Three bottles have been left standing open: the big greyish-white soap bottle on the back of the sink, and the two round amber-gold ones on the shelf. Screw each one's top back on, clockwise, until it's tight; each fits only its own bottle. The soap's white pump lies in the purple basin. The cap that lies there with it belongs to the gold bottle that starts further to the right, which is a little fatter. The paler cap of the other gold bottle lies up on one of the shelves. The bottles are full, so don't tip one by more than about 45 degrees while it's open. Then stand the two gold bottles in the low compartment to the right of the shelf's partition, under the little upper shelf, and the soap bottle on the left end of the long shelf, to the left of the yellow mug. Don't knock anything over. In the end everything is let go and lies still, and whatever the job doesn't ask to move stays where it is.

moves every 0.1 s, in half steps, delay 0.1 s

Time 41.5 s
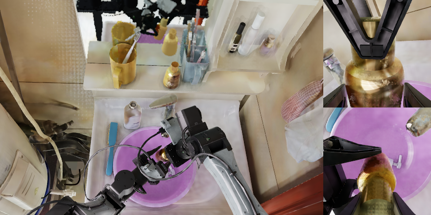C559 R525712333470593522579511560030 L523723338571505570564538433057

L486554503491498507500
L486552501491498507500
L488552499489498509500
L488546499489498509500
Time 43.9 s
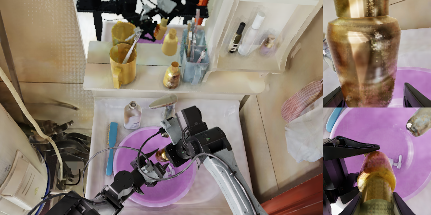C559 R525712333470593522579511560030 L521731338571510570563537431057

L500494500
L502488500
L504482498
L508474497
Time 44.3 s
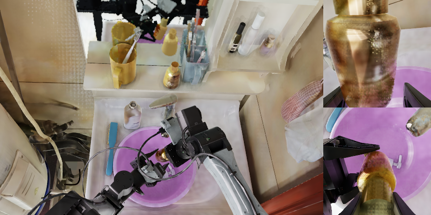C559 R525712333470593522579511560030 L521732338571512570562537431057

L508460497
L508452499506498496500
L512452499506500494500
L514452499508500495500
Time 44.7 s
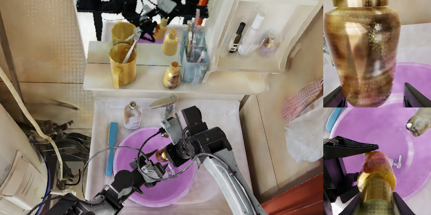C559 R525712333470593522579511560030 L520732338570515570562536431057

L514456499508500495500
L514456499508500495500
L514456501509502493500
L514458501509502493500
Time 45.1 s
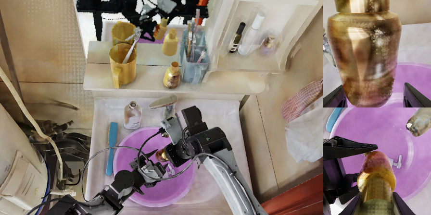C559 R525712333470593522579511560030 L520731338569515571562536431057

L516458501509502493500
L514460501509502493500
L514458501509502493500
L516460499508502495500
L516458501508502495500
L516458501509502493500
L516458501509502493500
L516458501509502493500
L516458501509502493500
L516458501509502493500
L516458501509502493500
L516458501509502493500
L516458501509502493500
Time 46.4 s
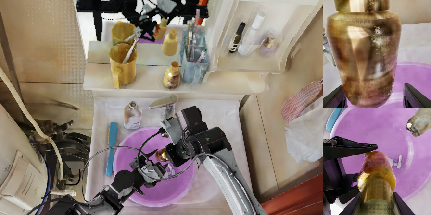C559 R525712333470593522579511560030 L520731338569515571562536431057

L512462501508502495500
L506474500504500496500
L502488500
hold
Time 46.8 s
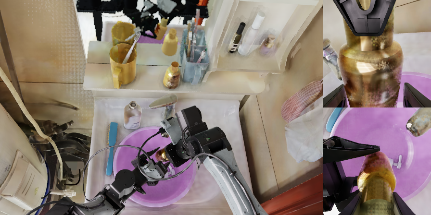C559 R525712333470593522579511560030 L522726338570511570563537432057

hold
hold
L502500500500500500476
L500500500500500500476
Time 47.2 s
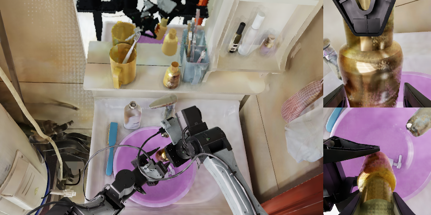C559 R525712333470593522579511560030 L522726338570511571563537432051

L500500502500500500489
L500500500500500500491
L500500500500500500491
R502502500 L500500500500500500491
R502502500500500500527
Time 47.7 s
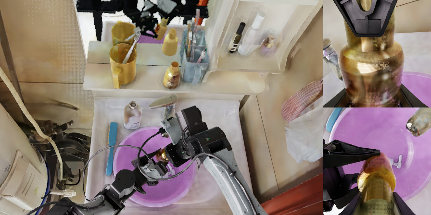C559 R525712333470593522579511560030 L522726338570511571563537432044

R502502500500500500527
R502502498500500500517
hold
R502502496
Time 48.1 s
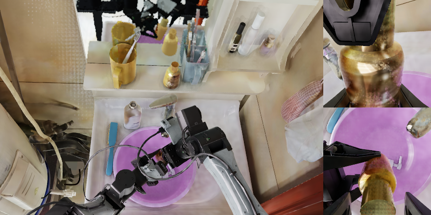C559 R525712333469592523579511560056 L522727338570511571563537432044

R502504496
R502504496
R502504496
R509486493
R515470487
R521442483
R523412492508500505500
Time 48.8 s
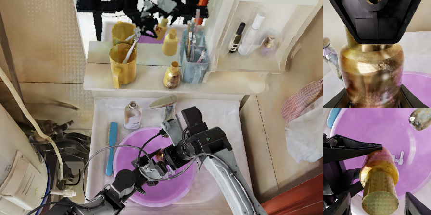C559 R526711330471594519579512560056 L522727338570511571563537432044

R518414497515498513500
R512430497521494522500
R505450490524490528500
R497460486528486536500
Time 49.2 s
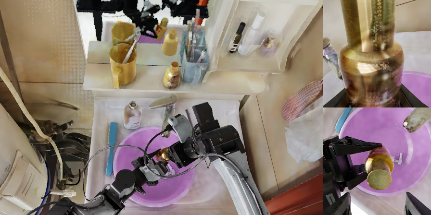C559 R528701330464590525578514560056 L522727338570511571563537432044

R493478479523484538500 L484496493492516493490
R489488479519482537500 L469494484485532489490
R488490477519482537500 L460486475479546482490
R488488477521480540500 L461486463473556482490
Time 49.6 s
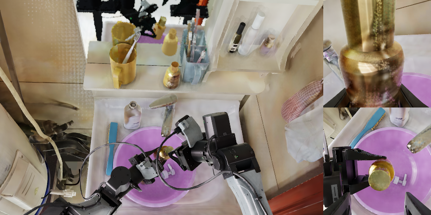C559 R527697330444574536570520568056 L517723339575509565560533427044

R488492477523478540500 L475478454469564482490
R485496479525476540500 L483462451469568482490
R483506479527472542518 L489434453473568478490
R485510479529468542518 L491414457476566476490
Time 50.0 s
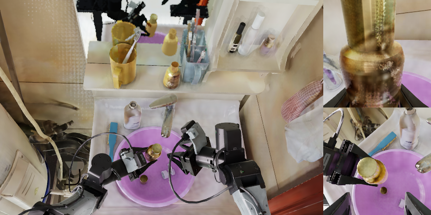C559 R525697330426553542559521578065 L512719336590510542540515410044

R486514477529466542509 L491428459477560478490
R484514475529466542500 L491448461479554484490
R486516473527466542500 L492484469483538491490
R488518471523466544500 L494510477484526495490
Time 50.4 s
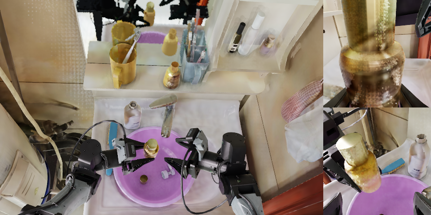C559 R523699331411524539542510590074 L511708332598502519519507402044

R488522473515466543500 L495530488486516499490
R488534475505466540500 L494536496486510501490
R477544484486472531500 L494532500488506501490
R466548494470478522500 L492528501488502501490
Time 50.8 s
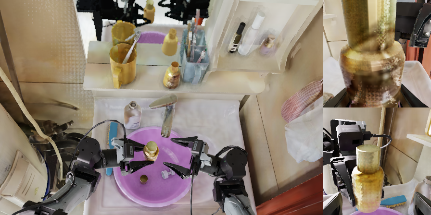C559 R521699328403494524525489596074 L511708331599501513513506401044

R451534507467488514500 L492528501488502503490
R439522510473494508500 L492528503488502503490
R443508516484502505500 L492526503488502503490
R450496527492508503500 L492526503490500503490
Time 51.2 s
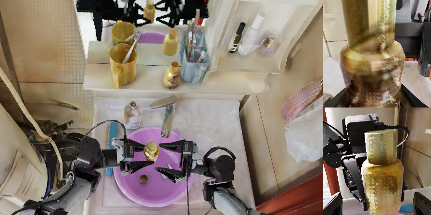C559 R513704326402492516516501599074 L511708330599501512512506401044

R462490531498510504500 L492526503490500503490
R470484534504512504500 L492524503490500501490
R478484529504510502500 L494524502490502501490
R482484523504508502500 L496526500490502503490
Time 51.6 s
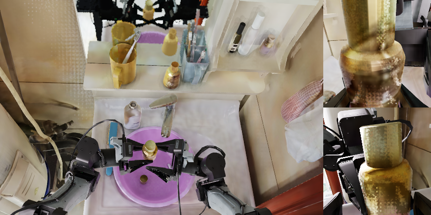C559 R508706328402492518517505598074 L510708332599501514514506401044

R487486519504506502500 L498528496488504503490
R489486517504506502500 L500526494490504503490
R489484515504504502500 L500526494490506503490
R491484515506504502500 L500524494490506503490
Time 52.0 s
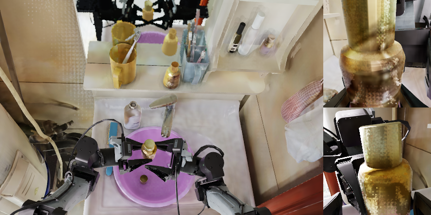C559 R507706329402492519518506598074 L510708332599501515515505401044

R491484515506504502500 L501524492490506501490
R491482515506504502500 L501522492492506501490
R491484515506504500500 L500524494492504501490
R493484516506504500500 L500526496490504503490
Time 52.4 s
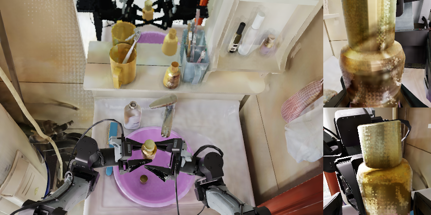C559 R507706329402492518518506598074 L510708332599501514514506401044

R493484516504506502500 L500526496490504503490
R495482516506506502500 L500526496490504503490
R495484516504506502500 L500526496490504503490
R495484516506506502500 L500526496490504503490
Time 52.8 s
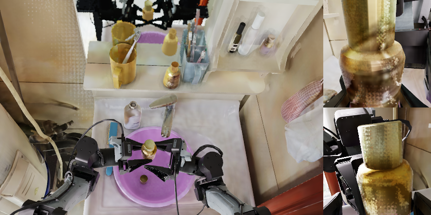C559 R507706329402493518518506598074 L510708332599501514514505401044

R495484516506506502500 L500524496490504501490
R495484516506506502500 L500524496492504501490
R495484516504506502500 L500524496492504503490
R495484516504506502500 L500528496490504503490
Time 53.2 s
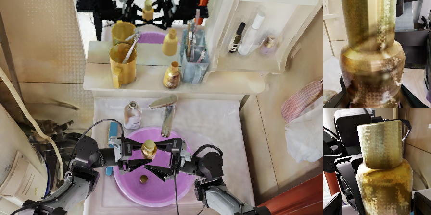C559 R506705329402492519518505598074 L510708332599501514514505401044

R497486514 L500526496490504503490
R497488512 L500524496492504501490
R497488512 L500524496492504501490
R497488512 L500524496490504503490
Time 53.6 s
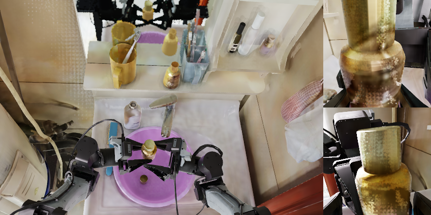C559 R506705329402492519519505598074 L510708332599501514514505401044

R497488512 L500528496490504503490
R497488512 L500526496490504503490
R497488512 L500522496492504501490
R497492508 L500522496492504501490
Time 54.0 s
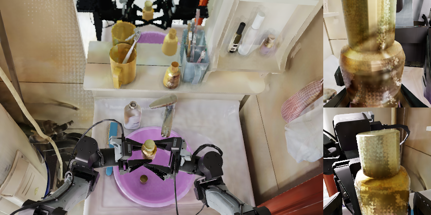C559 R506704330402492520519504598074 L510709332599501514514504401044

R498498506 L500524496492504501490
L500526496490504503490
L500526496490504503490
L500526496490504503490
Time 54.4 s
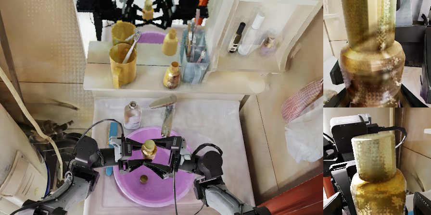C559 R506704330403491521520504598074 L510708332599501514514505401044

L500524496490504503490
L500524496492504501490
L500522496492504501490
L500524496492504501490
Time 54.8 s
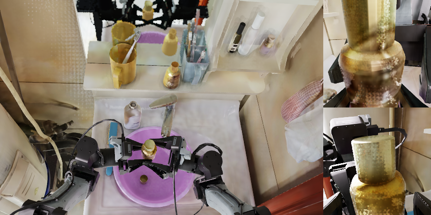C559 R506704330403491521520504598074 L510708332599501514514505401044

L500526496490504503490
L500526496490504503490
R500500500502500498500 L500530496490504503490
R500500502 L500534496490504503490
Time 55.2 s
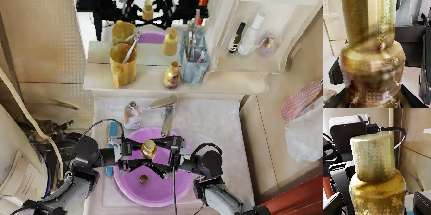C559 R506704331403491521520504598074 L510708332599501514514505401044

R500498502506500498500 L500532496490504503490
R500496502508500499500 L500532496490504503490
R500498500508500499500 L500528494490504503490
R500500502506500498500 L500524494490504503490
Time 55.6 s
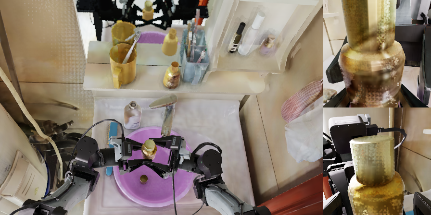C559 R506704331403492521521502598074 L510709332599501514514505401044

L500524494490504503490
R500500502504500500500 L500522494492504501490
L500520494494504502490
L500520494492504501490
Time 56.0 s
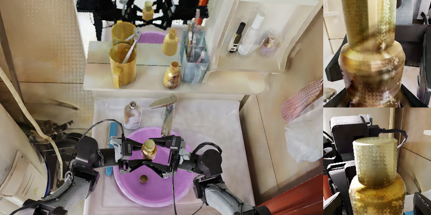C559 R506704331402492520520499598074 L510709332599501514514504401044

L500522494492504501490
L500522494492504503490
L500524494492504503490
L500522494492504501490
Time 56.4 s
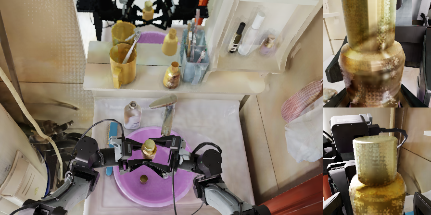C559 R506704331402491520520499598074 L510709332599501515515504401044

L500520494494504502490
L500522494492504501490
L501522492490504503490
L501524492490504503490
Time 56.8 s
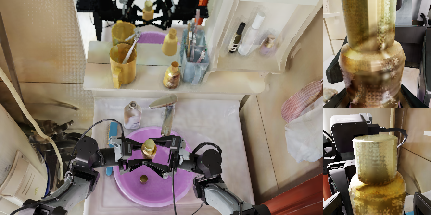C559 R506704331402491520520499598074 L510709332599501515515505401044

L501522492492504501490
L501520492492506501490
L501522492492506501490
L501522492492506503490
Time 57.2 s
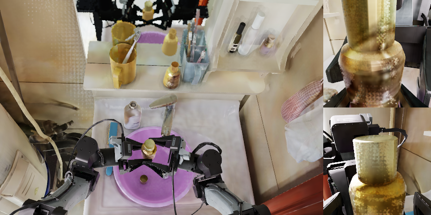C559 R506704331402491520520499598074 L510709332599501515515505401044

L501522492492506503490
L501522492492506501490
L501520492492506501490
L501520492492506501490
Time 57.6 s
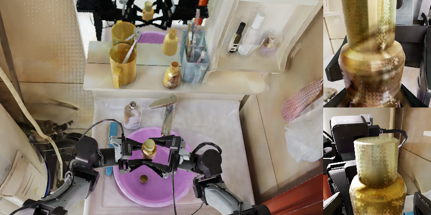C559 R506704331402491520520499598074 L510709332599501515515504401044

L501522492492506501490
L501522492492506503490
L501522492492506503490
L501522492492506501490
L501518492494506502490
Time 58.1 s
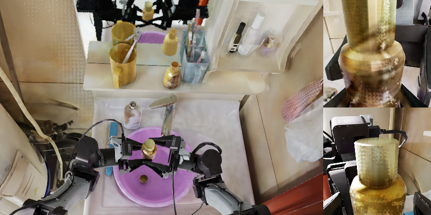C559 R506704331402491520521499598074 L510709332599501515515504401044

L501520492492506501490
L501520492492506501490
L501520492492506501490
R500490498 L501520492492506501490
R500482498 L501520492492506501490
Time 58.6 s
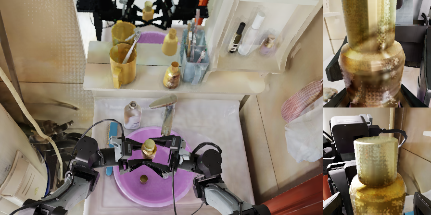C559 R506704331402491520521499598074 L510709332599501515515504401044

R500476496 L501522492492506501490
R500468496 L501520492492506503490
R500468496508498501500 L501520492492504503490
R500472496508498503500 L500516494494504502490
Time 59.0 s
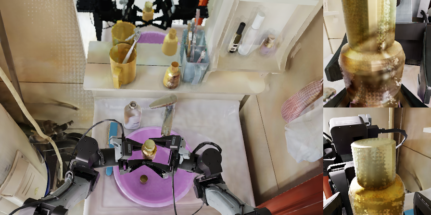C559 R506703332403493521521501598074 L510710332599502513513502401044

R500484494506498500500 L500512496
R501492492 L500512498
R501492492 L500514500
R501492492 L500514500
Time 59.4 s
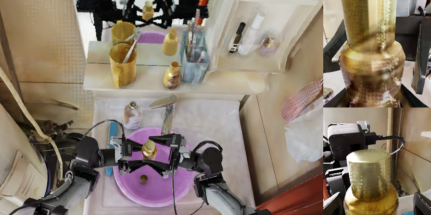C559 R506702332403492522522501598074 L510710331599501512512503401044

R499492492 L500514500
R499492492 L500514500
R499492492 L500514500
R499492490 L500514500
R499492490 L500510500
R499492490 L498508498
R499492490 L498506498
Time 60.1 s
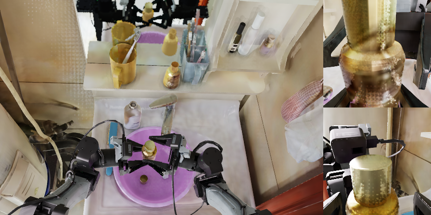C559 R506702332403492522522500598074 L510711332599502512512502401044

R499494492 L498506498
R499494492 L498506498
R499494492 L498506498
R499494492 L500504498
R499494492
R499494492
R499494492
R499494492
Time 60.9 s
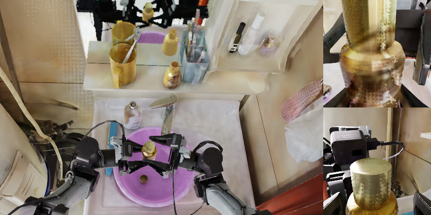C559 R506701332403492522522500598074 L510711331599502512512501401044

R499496492
R498498494
R498500494
R498500494
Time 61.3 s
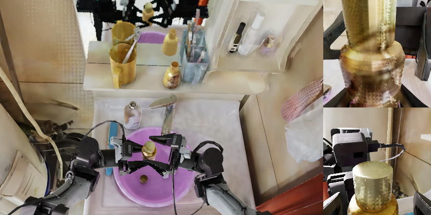C559 R506701331403492522522499598074 L510711331599502512512501401044

R498500494
R498500494
R498500494
R498502496
R496506494500496500486
R497510492498498502486
R495512492498498502493
R495520492492498499500
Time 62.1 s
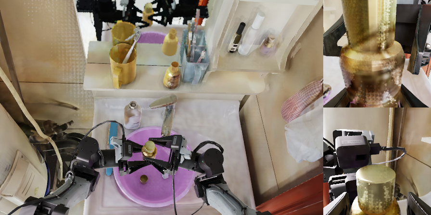C559 R506700331403490521521496598061 L510711331599502512512501401044

R496526494490498499474
R498526496490498499474
R498526496490498499487
R498526496490498499489
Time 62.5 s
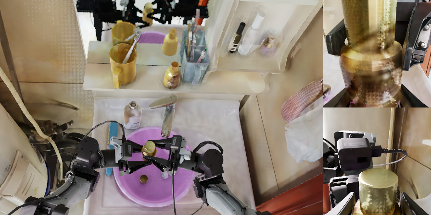C559 R505699331403490521521496598046 L510711331599502512512501401044

R498526496490498499489
R498526496488498499489
R498526496490498499490
R498526496490498497490
R498526496488498497490
R498524496490498497490
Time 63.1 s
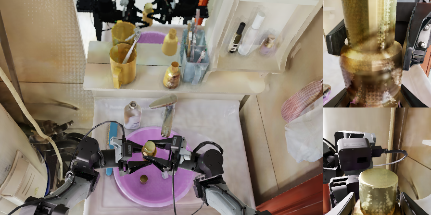C559 R505699331403490521521496598046 L510712331599502512512501401044

R498524496490498497490 L500500500500500500523
R498524496490498497490 L500500500500500500523
R498522496490500497490 L500500502500500500514
R498522498492500499490
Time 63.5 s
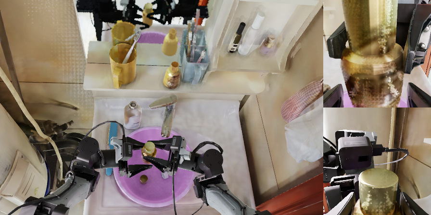C559 R505701330402491520520498598046 L510712331599502512512501401065

R500516498
R500510500
R544490499496508500490 L486500501
R588470498498514502490 L474500498
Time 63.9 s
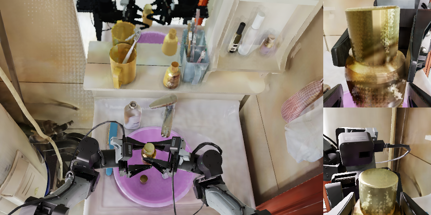C559 R506702330402491520520499598046 L510712331599502512512501401065

R629452515504534506490 L452500495
R644444530509548511490 L434498491
R647454544509562513490 L435494489
R652462559507572515490 L445494484
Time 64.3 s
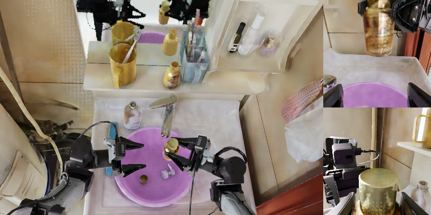C559 R528694334410486541542495591046 L502712332599502514514499401065

R658460567509582519490 L465498483
R665454574513586519490 L481498487
R669452574515590521490 L495516488500500528482
R675450575517592521490 L499532490496494558482
